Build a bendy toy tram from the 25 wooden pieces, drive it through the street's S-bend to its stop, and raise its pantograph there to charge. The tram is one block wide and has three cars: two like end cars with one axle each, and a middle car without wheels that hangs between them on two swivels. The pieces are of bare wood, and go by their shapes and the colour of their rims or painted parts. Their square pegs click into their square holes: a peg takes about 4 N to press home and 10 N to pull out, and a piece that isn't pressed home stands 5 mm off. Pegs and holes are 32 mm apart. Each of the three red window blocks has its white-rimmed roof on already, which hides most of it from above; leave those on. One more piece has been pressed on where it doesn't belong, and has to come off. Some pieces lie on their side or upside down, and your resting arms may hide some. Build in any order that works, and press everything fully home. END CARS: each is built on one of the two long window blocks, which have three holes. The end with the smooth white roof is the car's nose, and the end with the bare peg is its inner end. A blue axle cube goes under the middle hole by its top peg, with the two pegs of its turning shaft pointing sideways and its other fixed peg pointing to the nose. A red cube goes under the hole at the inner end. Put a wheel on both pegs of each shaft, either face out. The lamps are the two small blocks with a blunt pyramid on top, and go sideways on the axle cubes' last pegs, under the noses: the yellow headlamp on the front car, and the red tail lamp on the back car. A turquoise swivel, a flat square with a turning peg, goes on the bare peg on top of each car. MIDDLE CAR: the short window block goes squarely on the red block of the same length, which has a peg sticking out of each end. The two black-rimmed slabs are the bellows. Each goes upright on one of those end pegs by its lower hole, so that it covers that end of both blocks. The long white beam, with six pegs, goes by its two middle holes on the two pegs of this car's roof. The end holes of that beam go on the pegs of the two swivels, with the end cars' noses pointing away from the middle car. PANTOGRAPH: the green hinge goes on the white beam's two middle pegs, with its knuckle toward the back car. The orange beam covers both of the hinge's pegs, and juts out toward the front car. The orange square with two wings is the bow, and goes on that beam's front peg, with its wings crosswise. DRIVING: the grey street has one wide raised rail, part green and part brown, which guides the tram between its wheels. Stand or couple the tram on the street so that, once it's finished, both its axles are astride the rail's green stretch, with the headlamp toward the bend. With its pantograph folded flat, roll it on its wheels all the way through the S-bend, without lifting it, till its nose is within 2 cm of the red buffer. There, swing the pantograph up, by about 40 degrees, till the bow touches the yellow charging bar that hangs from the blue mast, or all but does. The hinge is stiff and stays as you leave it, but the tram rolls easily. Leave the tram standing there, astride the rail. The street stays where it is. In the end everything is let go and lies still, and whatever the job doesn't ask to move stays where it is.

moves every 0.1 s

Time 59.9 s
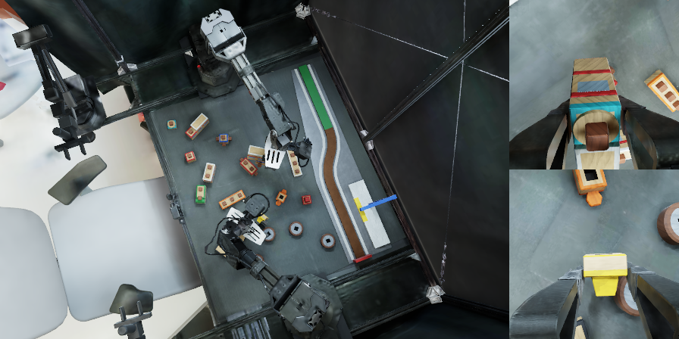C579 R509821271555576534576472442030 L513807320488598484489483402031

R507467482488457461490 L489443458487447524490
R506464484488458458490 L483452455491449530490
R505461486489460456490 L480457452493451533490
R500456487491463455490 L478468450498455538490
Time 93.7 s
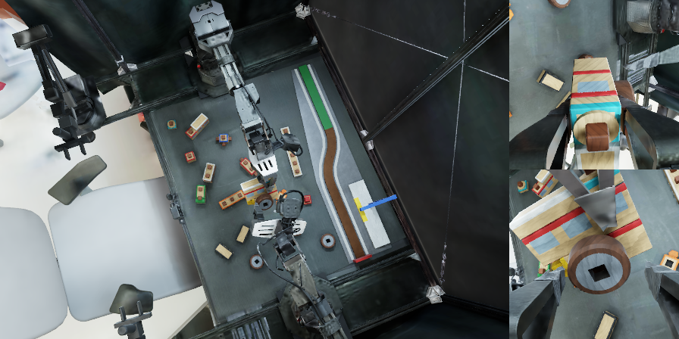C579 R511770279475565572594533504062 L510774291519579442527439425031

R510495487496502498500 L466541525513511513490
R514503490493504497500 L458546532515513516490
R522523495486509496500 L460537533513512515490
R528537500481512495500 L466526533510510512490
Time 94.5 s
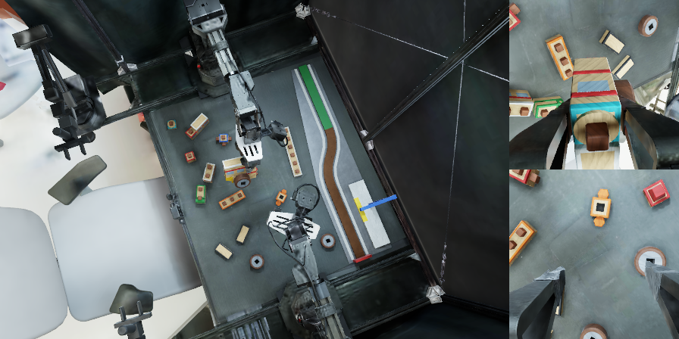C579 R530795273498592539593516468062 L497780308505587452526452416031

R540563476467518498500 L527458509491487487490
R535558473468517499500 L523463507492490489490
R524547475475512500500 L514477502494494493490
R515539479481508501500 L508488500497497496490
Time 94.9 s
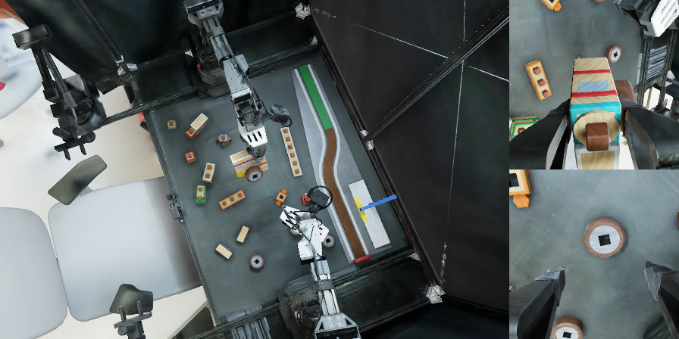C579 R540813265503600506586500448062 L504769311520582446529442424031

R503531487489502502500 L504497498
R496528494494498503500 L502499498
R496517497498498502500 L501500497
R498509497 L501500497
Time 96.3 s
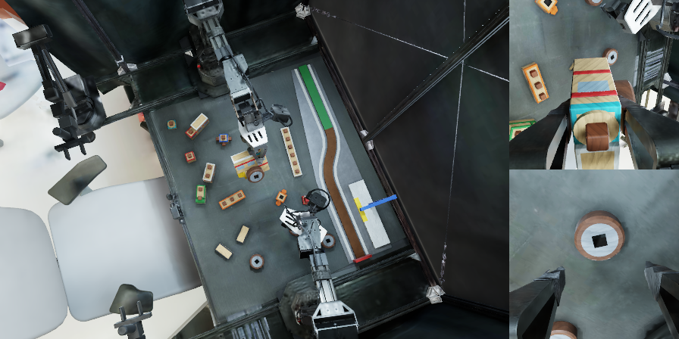C579 R539822262501600498586499449062 L505768310521581446529442424031

R500522502
R500530502
R500532501
R500528502
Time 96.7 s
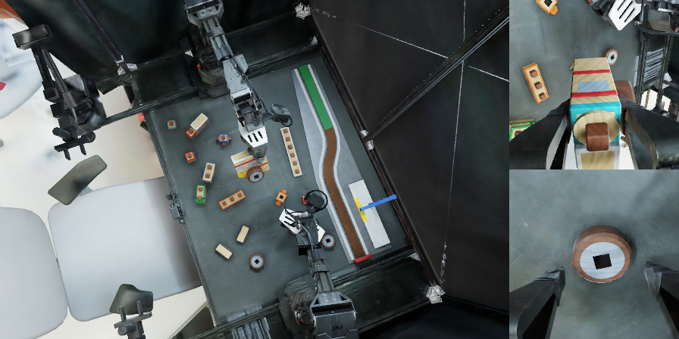C579 R540832263501600498586499449062 L505769310521581446529442424031

R500524502
R500514500
R500506500
hold
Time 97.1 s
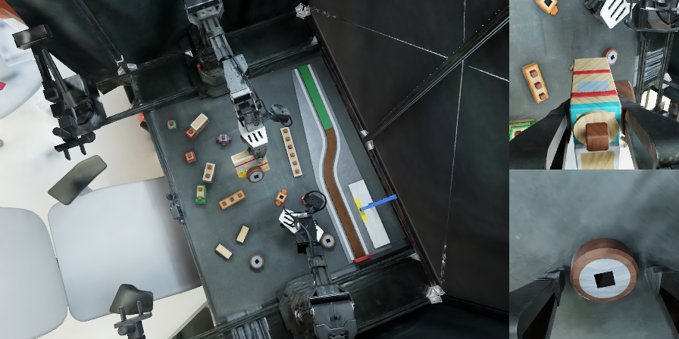C579 R540836263501600498586499449062 L505769310521581446529442424031

hold
R500501500500499500460
R500501500500499500460
R500500500501500500460
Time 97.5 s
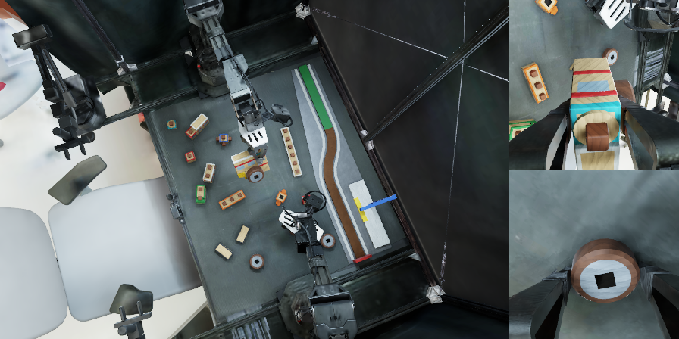C579 R540837263501600498586499449051 L505769310521581446529442424031

R500500500501500500460
R500500501501500500460
hold
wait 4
R500487500
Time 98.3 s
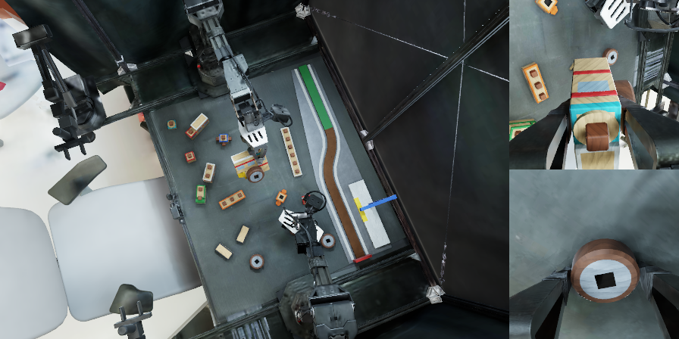C579 R540836263501600499586499449051 L505769310521581446529442424031

R500474500
R494457511506495501490 L500502498502511494490
R488446524513490502490 L499504497504522487490
R480434534521484503490 L499508495506534479490
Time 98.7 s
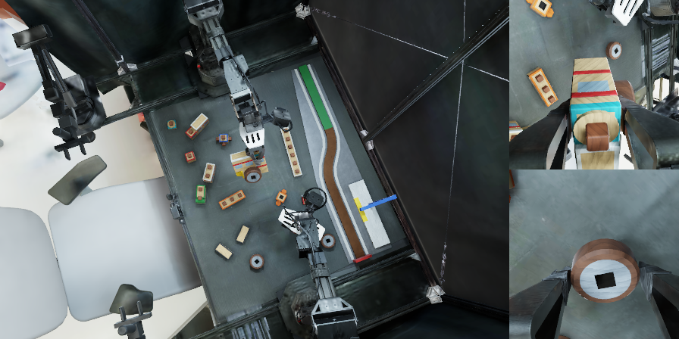C579 R538824266499600506590503456051 L504768309520580444507442419031

R473426537526481503490 L499512494508541475490
R470419534529479503490 L499515495508544472490
R469416531530479503490 L500516496508544471490
R470414524531479502490 L503516496507544470490
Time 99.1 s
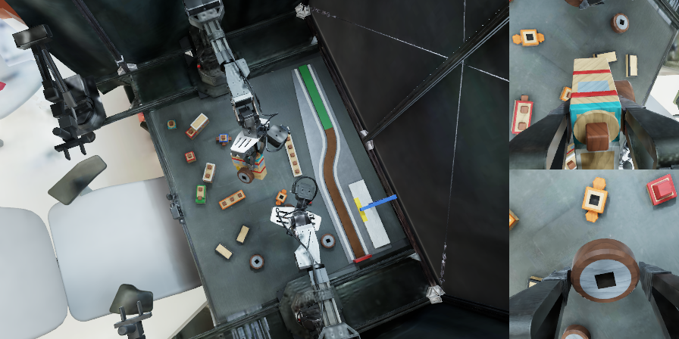C579 R529799277491593536597516483051 L503771306516579441442459430031

R471413518531480502490 L504516495507544470490
R475421511528483502490 L505515495506543469490
R479429507524486502490 L505514495505542469490
R483446505518489501490 L505513495505541468490
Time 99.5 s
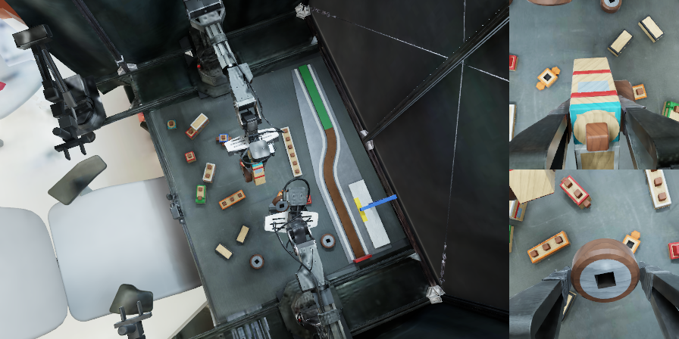C579 R521776280480578559598518509051 L503775304514577437403497475031

R487459505514491501490 L506513494504541467490
R491482508508495501490 L505512494503541466490
R494499511504497501490 L506512494503540466490
R496502509 L507511494503539466490
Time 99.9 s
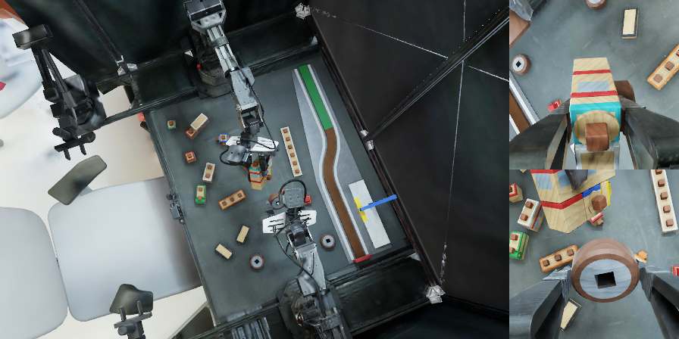C579 R518771282476573564597517517051 L505777301513573433414542529031

R498501506 L506510494503538465490
R499498503 L505510495502534468490
R500498503 L505510495502531470490
R501497503 L504508497501523477490
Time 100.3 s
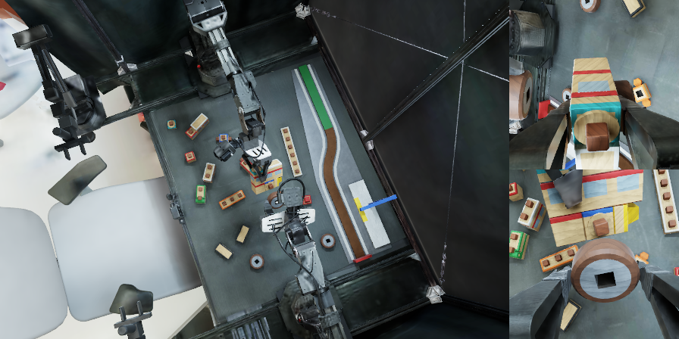C579 R518772282475573563597517518051 L506779298512569429460569561031

R500498502 L504508499501517482490
R501498502 L504507501501509491490
R500498502 L503507502501503498490
R501498502 L503506503
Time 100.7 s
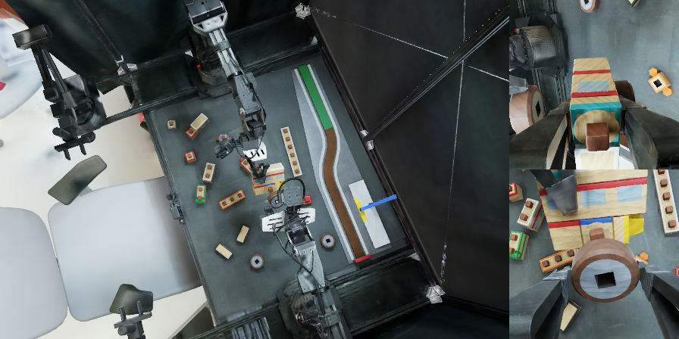C579 R518772283475573563597517517051 L507779297512568428478573565031

R500498501 L503506503501498502490
R500497501 L502505503
R500497501 L502505503
R499497500 L502504504
R500498500 L501503503
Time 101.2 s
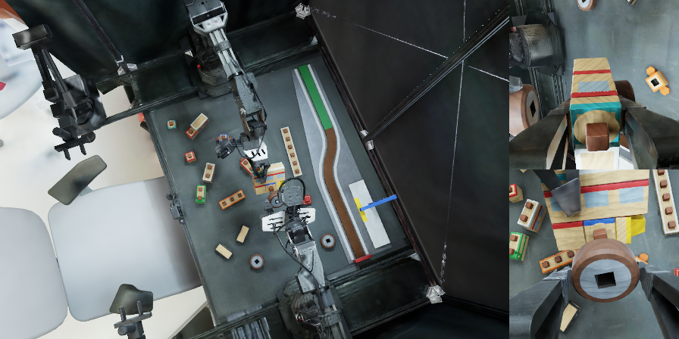C579 R518772283475573564597517517051 L507780297512569428477572565031

hold
hold
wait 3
R499501502
R499504505
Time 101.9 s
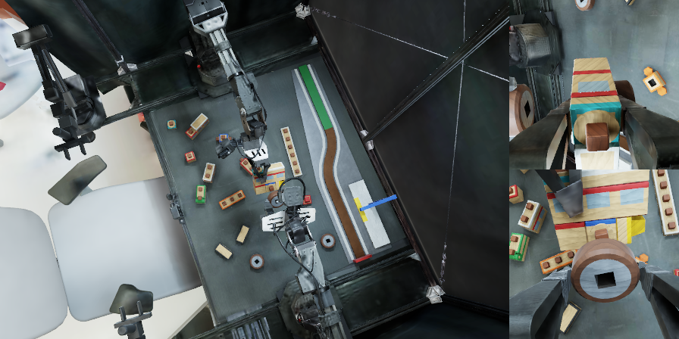C579 R518772283475573564597518518051 L507781298512569428476572565031

R499505505
R498506506
R499507506
R498506505
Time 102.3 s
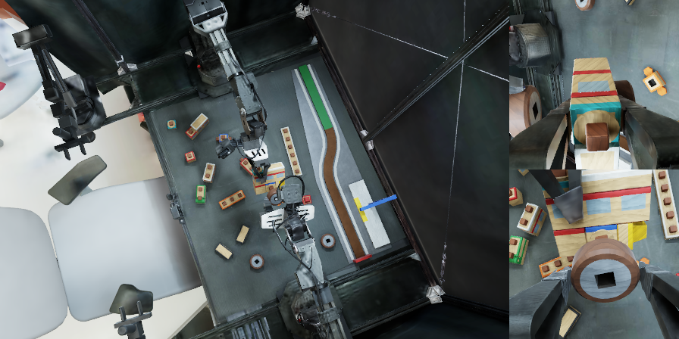C579 R517773285475572564597518518051 L507781298512569428476572565031

R498507505
R498508505
R498508505500500499490
R499509505
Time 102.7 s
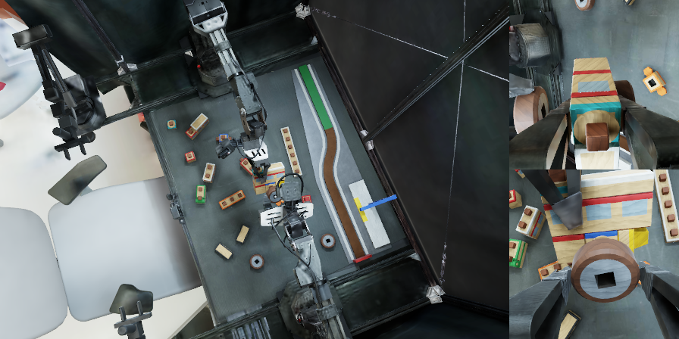C579 R517774287475572565597517518051 L507781298512569428476572565031

R498510504
R498510503
R497511502
R497511502
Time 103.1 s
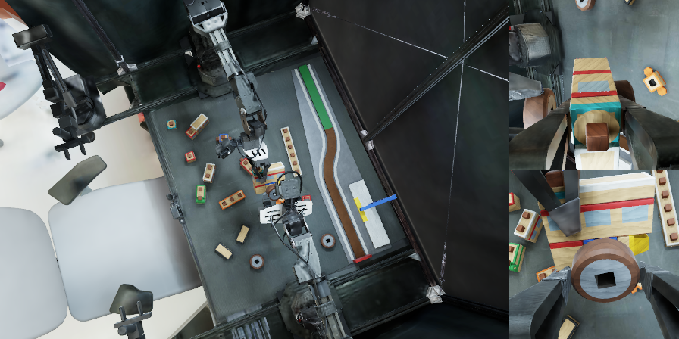C579 R517775289476572565597517518051 L507781298512569428476572565031

R498511501
R498510500
R498509499
R498509499
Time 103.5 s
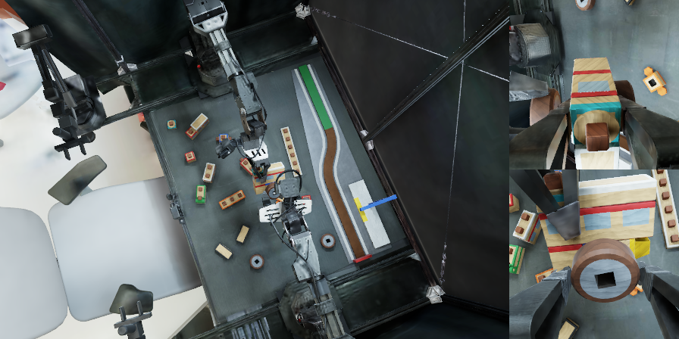C579 R516776290476572565597517518051 L507781298512569428476572565031

R498509499
R499509499
R499509498
R499508498
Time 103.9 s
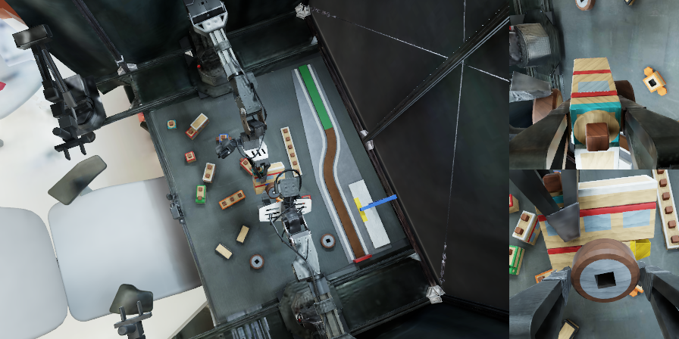C579 R516776290476572566597517518051 L507781298512569428476572565031

R498508498
R498509498
R498509499
R498506501
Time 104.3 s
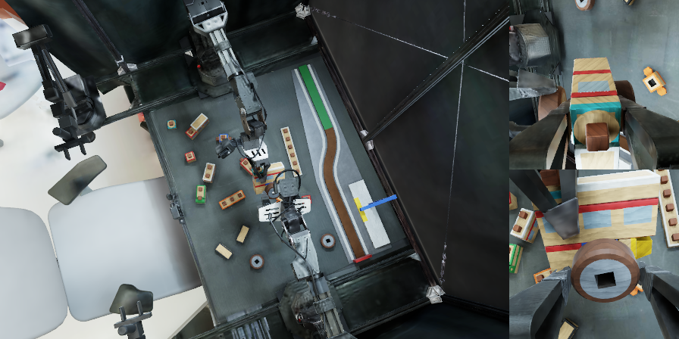C579 R516778290476572565597517518051 L507781298512569429476572565031

R498504501
R499503500
R499503500
R499503500
R499503500
hold
R499503500
R500502500
L501498499
L501499499
L500498499
R504492492 L500498499
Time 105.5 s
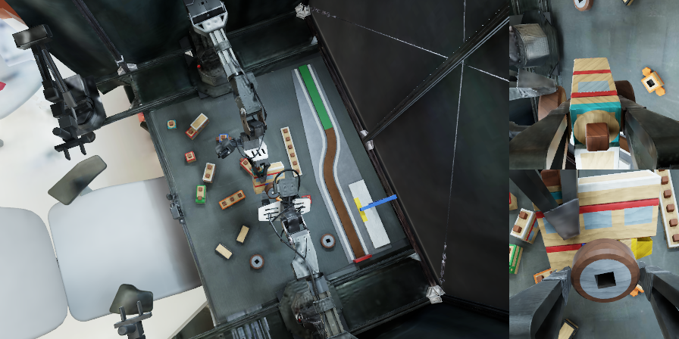C579 R516778290476572565597516518051 L507781298512569429476572565031

R508482485500501500490
R511475482501503501490
R513471483502504502490
R513472487503504502490
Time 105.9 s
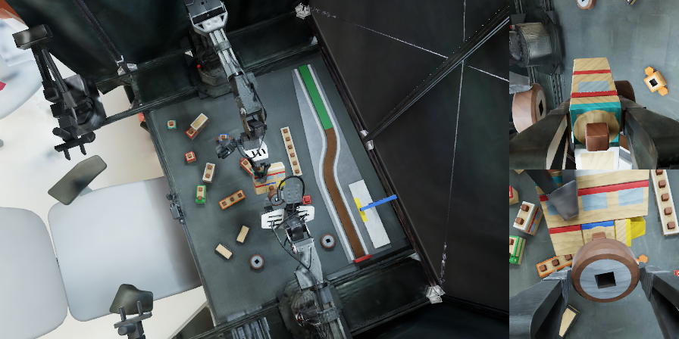C579 R518773284477573564597517515051 L507781298512568428476572565031

R514473491503504501490
R510480494503503501490
R506486495
R499497500501499501490
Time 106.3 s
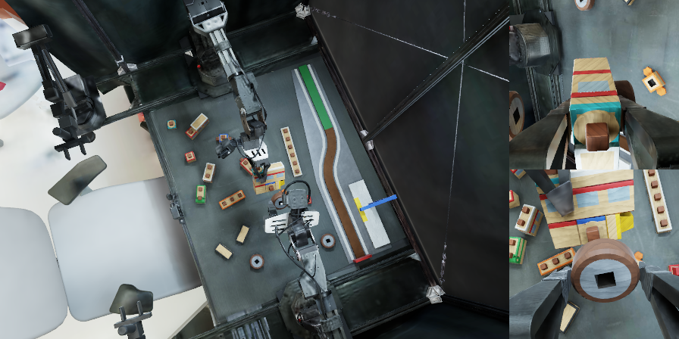C579 R520769281477572565597518514051 L507781298512569429476572565031

R493507503500497500490
R494507503
R498503501
hold
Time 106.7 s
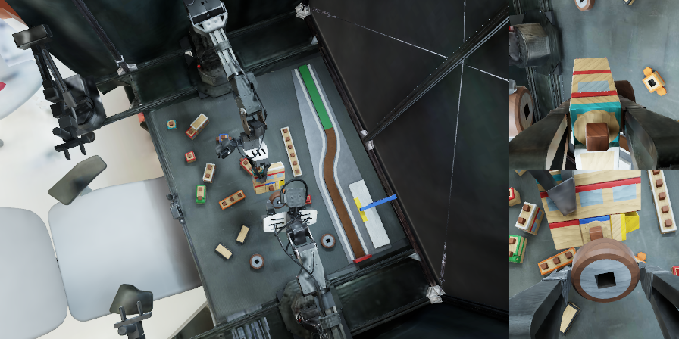C579 R519772282477573565597518515051 L507781298512569428476572565031

R500498500
R500498500
R500498500
R500498500
R500498500
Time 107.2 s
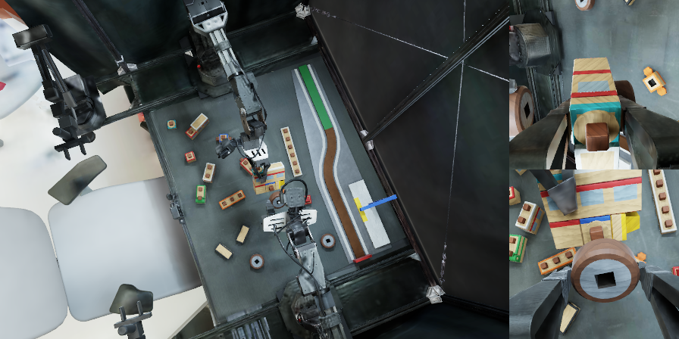C579 R519772282476573565597518515051 L507781298512569428476572565031

R500498500
R501498500
R501498500
R500498500
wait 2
R500500502
R498503504
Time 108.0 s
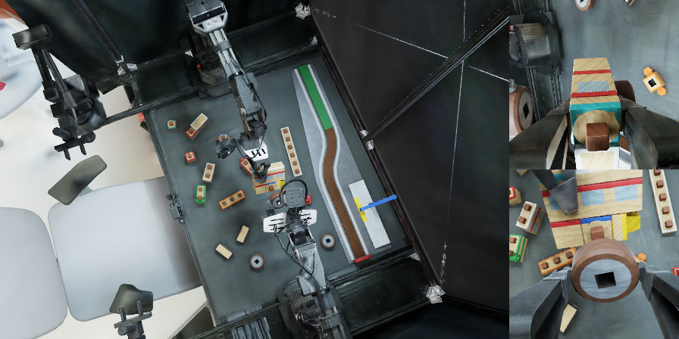C579 R519772282476572565597518516051 L507781298512569428476572565031

R498502505
R498504506
R497504506
R497504506500499500490
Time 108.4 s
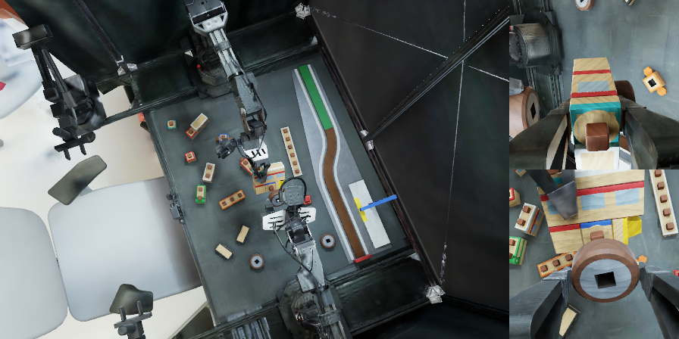C579 R518773284476572565597518516051 L507781298512569428476572565031

R497505505
R497504507
R497503505
R497503506
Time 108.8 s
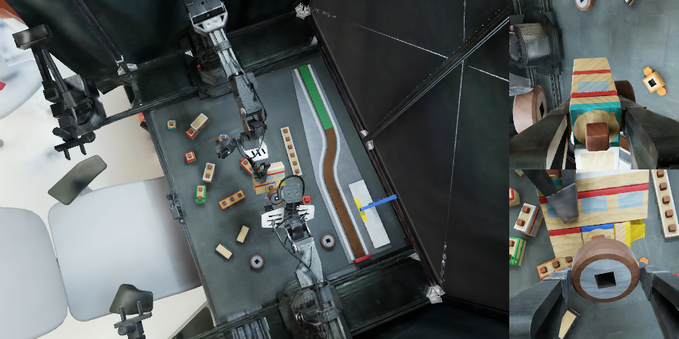C579 R518774286476573564597518516051 L507781298512569428476572565031

R496504506500499500490
R497504506
R497504506
R496502507
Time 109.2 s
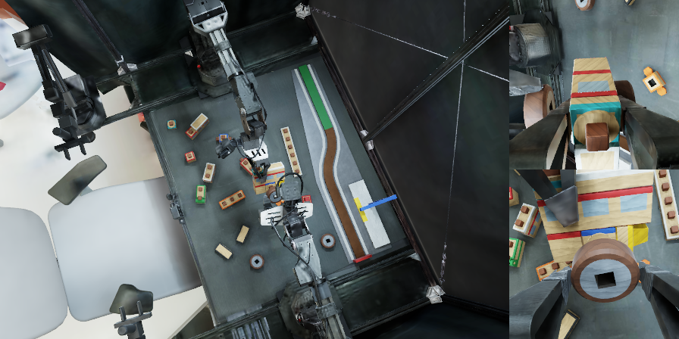C579 R517776287476573564597518517051 L507781298512569428476572565031

R497502505501499499490
R497502505
R496503505
R497502505
